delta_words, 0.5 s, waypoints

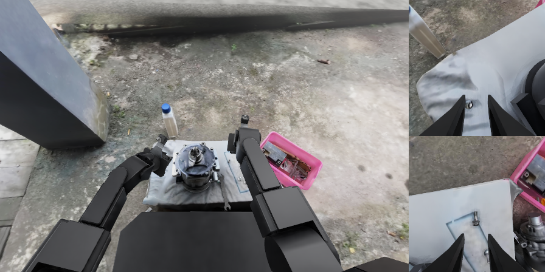R 140 648 312, 3 97 23, 99 0 -14, 29. L -140 654 279, 36 76 55, 84 -1 -54, 29. Base. Camera 934, 0 87 50, 100 -1 0

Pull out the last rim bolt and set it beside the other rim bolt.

R close 1 L right 5 up 100 near 56 tipnear 2 ccw 1 tipleft 2 open 2 B500500500
